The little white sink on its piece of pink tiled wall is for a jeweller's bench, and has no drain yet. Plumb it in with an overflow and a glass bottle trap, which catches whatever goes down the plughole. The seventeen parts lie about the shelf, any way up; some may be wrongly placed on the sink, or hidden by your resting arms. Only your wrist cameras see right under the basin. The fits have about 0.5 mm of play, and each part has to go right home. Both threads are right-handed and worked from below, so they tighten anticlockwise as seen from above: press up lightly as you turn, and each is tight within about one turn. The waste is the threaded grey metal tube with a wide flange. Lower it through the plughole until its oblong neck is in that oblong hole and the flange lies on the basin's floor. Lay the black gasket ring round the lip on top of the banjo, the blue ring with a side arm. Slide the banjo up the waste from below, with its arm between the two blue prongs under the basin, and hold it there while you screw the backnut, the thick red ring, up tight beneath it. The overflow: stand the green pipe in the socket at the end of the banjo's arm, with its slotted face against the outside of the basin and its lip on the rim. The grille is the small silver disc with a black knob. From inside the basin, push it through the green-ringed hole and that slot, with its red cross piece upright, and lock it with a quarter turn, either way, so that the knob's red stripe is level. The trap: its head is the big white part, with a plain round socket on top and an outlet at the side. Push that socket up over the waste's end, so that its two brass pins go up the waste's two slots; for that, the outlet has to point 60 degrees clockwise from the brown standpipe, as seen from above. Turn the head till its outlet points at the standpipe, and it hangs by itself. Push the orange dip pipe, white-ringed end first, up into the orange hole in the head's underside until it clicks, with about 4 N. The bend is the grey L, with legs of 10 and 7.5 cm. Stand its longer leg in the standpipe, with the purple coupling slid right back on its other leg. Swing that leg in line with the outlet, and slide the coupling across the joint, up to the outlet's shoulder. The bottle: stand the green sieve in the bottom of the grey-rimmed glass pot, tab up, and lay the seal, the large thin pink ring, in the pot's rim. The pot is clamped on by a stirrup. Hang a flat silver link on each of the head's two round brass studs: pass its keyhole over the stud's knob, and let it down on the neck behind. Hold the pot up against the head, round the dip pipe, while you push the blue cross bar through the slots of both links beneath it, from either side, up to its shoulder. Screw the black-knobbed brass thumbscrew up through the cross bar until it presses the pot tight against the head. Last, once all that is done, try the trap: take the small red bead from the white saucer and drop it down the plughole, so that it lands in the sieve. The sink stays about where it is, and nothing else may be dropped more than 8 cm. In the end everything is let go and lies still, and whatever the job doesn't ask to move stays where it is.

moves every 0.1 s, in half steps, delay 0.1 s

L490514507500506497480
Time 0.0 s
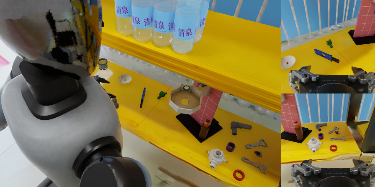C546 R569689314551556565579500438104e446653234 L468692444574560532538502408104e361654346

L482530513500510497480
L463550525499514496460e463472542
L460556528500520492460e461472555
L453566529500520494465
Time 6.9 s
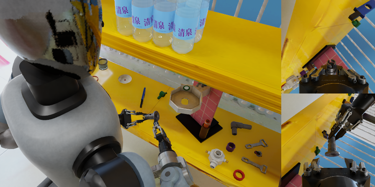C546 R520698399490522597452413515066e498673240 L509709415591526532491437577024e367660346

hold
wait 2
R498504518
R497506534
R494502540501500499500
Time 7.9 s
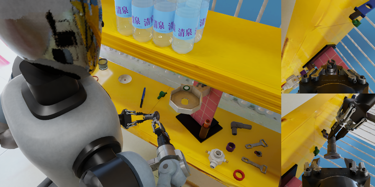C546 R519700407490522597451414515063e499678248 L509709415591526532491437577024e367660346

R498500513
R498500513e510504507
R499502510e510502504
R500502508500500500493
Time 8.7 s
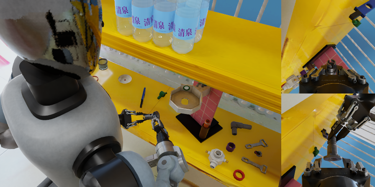C546 R519701411491522597451414515050e500679251 L509709415591526532491437577024e367660346

R500500500500500500488
R500500500500500500491
R500500500500500500491
R500500500500500500491
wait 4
L500500500500500500514
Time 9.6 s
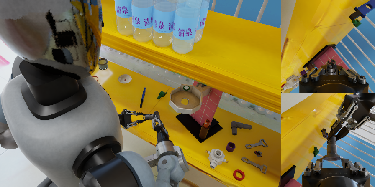C546 R519700411490522597451414515048e500679251 L509709415591526532491437577024e367660346

L500500500500500500513
L500500500500500500510
hold
hold
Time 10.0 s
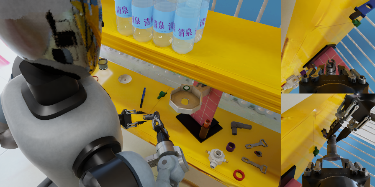C546 R519701411491522597451414515048e500679251 L509709415591526532491437577035e366659345

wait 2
L473494490
L446488480
L420486478500500506500e426416519
L410482482500498508500e419400526
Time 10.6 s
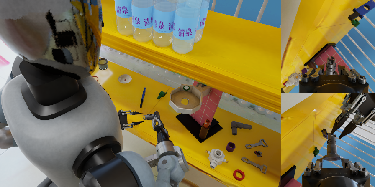C546 R519701411491522597451414515048e500679250 L500706412591526532491437577035e360651345

R499478487501496501490 L405492498507500521500
R500456475503492503490 L401502519511500531500
R505430459506490500490 L392506544517500543500
R502412451506486500490e556458448 L385510557521500550500
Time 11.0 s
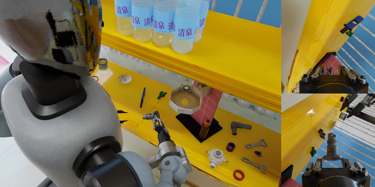C546 R519693406486520597452413511048e504676246 L479707415584542535505431572035e348632349

R496394448507482501490e573446443 L388508569521500552500
R496384448509480497490 L389512573521500555500
R490376450510482496490 L395508581522500554507
R490374453509482494490e577426455 L399510586522500551507
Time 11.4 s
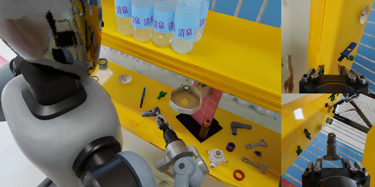C546 R518671395473515595453412500048e516665236 L456710430562566543533429562037e343620354

R486372460509482492490e591416461 L405510594522500551510
R488372467509484486490 L407512597521500552506
R483370480507486476490 L416510603519500551509
R486370491506488469490e586432508 L420510610519500548506
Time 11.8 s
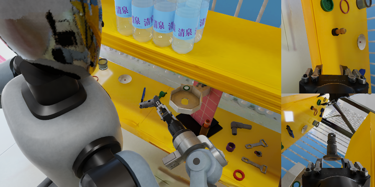C546 R515646389463514592446416491048e532652233 L436714449533578553560439552048e341618367

R500390514503494455490e604436535 L424510617519500548509e504526595
R514418531496500442490 L424512617521500550506e511528599
R531462543492506441490 L433510620521500547508
R548494551492510441490e580476584 L434516618518498547506
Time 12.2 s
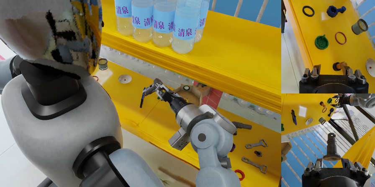C546 R518630394471529591420441493048e549644242 L421716473506576564579457544057e343622388

R559530548488514448490e566470570 L437516624517498545506e535528606
R569548544488516450490 L441516625517498545500e542534594
R568558537486516457490 L445514624517498543500
R566560533488516462490e529484541 L450512623515498541500
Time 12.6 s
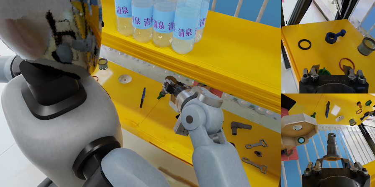C546 R532639403495544590404474508048e559642255 L410718498482566573589479540063e351627408

R563558527489514466490e527474527 L454510610514498537500e550530568
R562558520489514472490 L461508597512498533500e544546541
R549546516493512479490 L470510569508496523500
R538536513494508483490e515478513 L480504556507498518500
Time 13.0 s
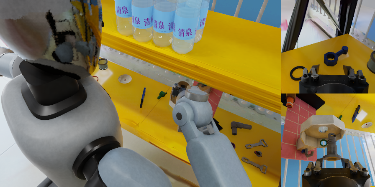C546 R544650408514549586402496518048e563640261 L402720517468553578592497540063e359631421

R523520506497504491490e516472504 L490502530504500510500
R514504500 L494502508
R506500500
hold
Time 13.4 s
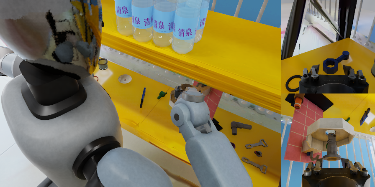C546 R547652408517549585402500520048e564638262 L401720520465550579592500540063e362633423

R503498500
R503498500
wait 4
R504514499497502500490
R509530497
R504546499e504482490
R499554499e506478489
R497534497
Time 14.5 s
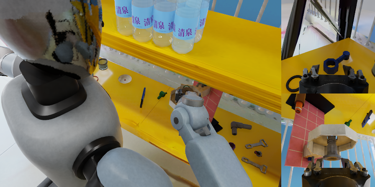C546 R548659408518549585402500521048e564636260 L401720520465550579592500540063e362633423

R499528499
R500530500
R500534497e504490499
R500528497e506484500
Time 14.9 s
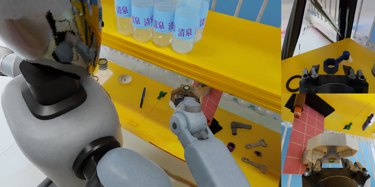C546 R547665408518550585402500521048e564635259 L401720520465550579592500540063e362633423

R501520499
R500516500
R500512500
R501516499
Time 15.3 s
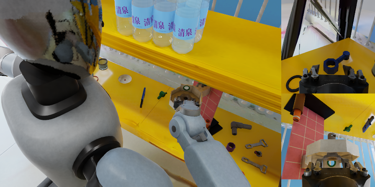C546 R547668408518550585402500521048e565634259 L401720520465550579592500540063e362633423

R501514499
R501514499e506492503
R500514500e506490503
R501508501
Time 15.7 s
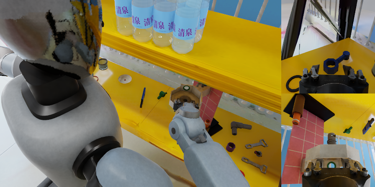C546 R547670408518550585402500521048e565634259 L401720520465550579592500540063e362633423

hold
hold
hold
hold
R501500499500500500514 L491522520503500500500
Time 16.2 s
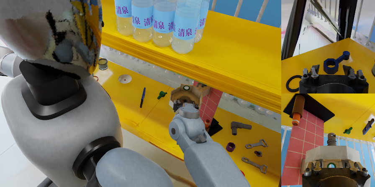C546 R547670408518550585402500521048e565633259 L401720520465550579592500540063e362634423

R501500499500500500509 L481544538504502501500
R500500500500500500506 L481534524
R499482487 L487522518501498501496
R496462476 L494522523
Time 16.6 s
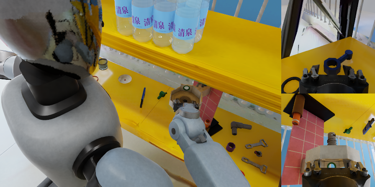C546 R548669407518550585402500521056e565632258 L398726526466548581592500539062e364639422

R493446467 L491524517500500500491
R488446467 L494514511500500500493
R490464479 L500506506500500500495
R492484491 L501502501500500500481
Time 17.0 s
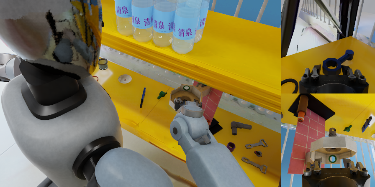C546 R547660402518550585402500521056e565628254 L397729529466548581592500539054e365641422

R493496499 L503502500500502500482
R497498500e504492504 L501502499500502500488
R496498501 L500502497499500499491
L500502497497500500491
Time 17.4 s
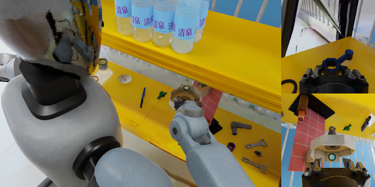C546 R547660401518550585402500521056e565627253 L397729529466548581592499539046e365641422

R496500499 L501502499499500501491e500508494
L501484499e494496494
L501470499
L504470504
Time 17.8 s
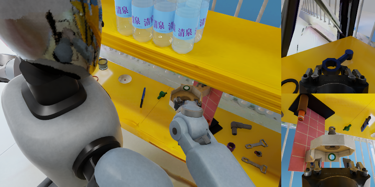C546 R547660401518550585402500521056e565626253 L397727528466548580592500539046e364640421

L504472504
L501476501
Re506488503 L503474503
Re507486504 L503478503
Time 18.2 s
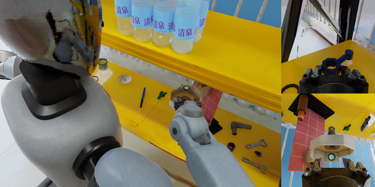C546 R546660401518550585402500521056e565626253 L397723529466548581592500539046e363637422

L503480503
L503482503
L503482503
L503484503
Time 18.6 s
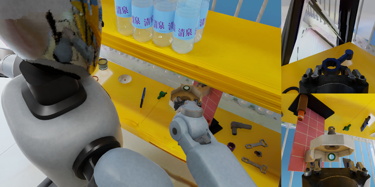C546 R546660401518550585402500521056e566625253 L397720528466548581592500539046e362635423

L504484504
L503490503
L501494504
L501496504
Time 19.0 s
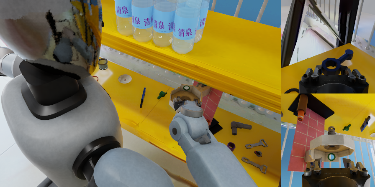C546 R546660401518550585402500521056e566624253 L397719528466548581592500539046e362633423

L503494503
L503494503
L503496503
hold
hold
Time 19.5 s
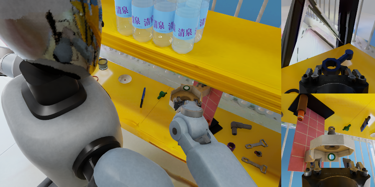C546 R546660401518550585402500521056e566625253 L397718529466548581592500539046e361633422

R476502498501498507500 L517490483497500491490
R452504494503496514500 L536482465494500480490
R428508492504494524495 L561474442490502470490
R414512492507492530495 L574470427488502465490
R412518499508492534493 L587468412486502457490e465518428
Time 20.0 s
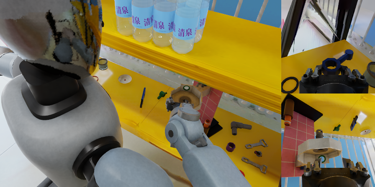C546 R533661400507548587403484517053e564627252 L407714518476559577591485540046e357632416

R417526504508494537495 L593466406483502452490e468534414
R422544518511498545492 L595468403482502450490
R425562529514502554494e472574508 L597466407485500453490
R447592543514508557495e462592518 L598472403485500453490
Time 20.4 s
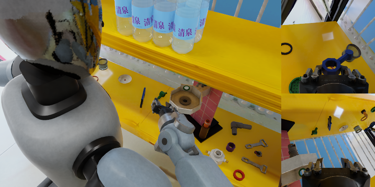C546 R517667404491539592413452512044e561636253 L426709499499573568581461543046e352637401

R467610552512512558500 L598476403483502452490e499550414
R495622552507514550500 L595480400482502450490e505552408
R514624551505516542500 L598480403482500450490
R521610544504516533500e452572528 L597484405483500452490
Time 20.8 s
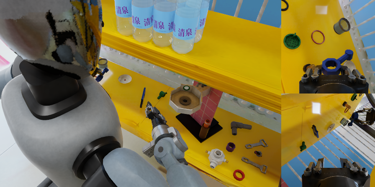C546 R513687416487525596438422512042e553652258 L446706478526577558564442549046e352646384

R521602536500514525500e453564524 L598488403483500452490
R520572526500510520500 L597498396481500452490
R518552519501508513500 L598498397481502452490
R510526510500504506500 L595504397481502452490e533528400
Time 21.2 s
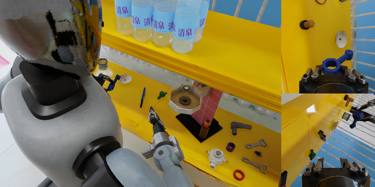C546 R516702421490522597451414515042e547662262 L467704458553570548541429557046e356652366

R503512503 L593508397481500452490e533520405
L594514396479498453490
L594520396478500455490
L593522397478502455490e513500465
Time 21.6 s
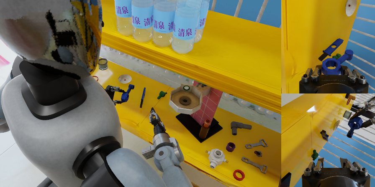C546 R516704421490523597452414515042e546663263 L487705438575553540516427567046e361656351

L588524402481500455490e506500486
L576528409482502462490
L568530416482502467490
L553518445489500474490e508516517
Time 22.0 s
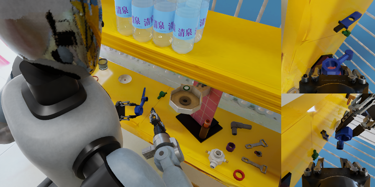C546 R517704421490523597452414516042e546663263 L503708420588532534495434575046e364657347

L540514458492500480490e495512538
L521510476496502490490
L509508489
hold
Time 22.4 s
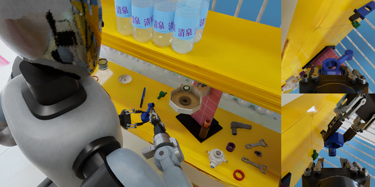C546 R517704422490523597452414516042e546663263 L508709415591526533490437577046e365659349

hold
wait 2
R497504520
R496506535
R495506538501502499500
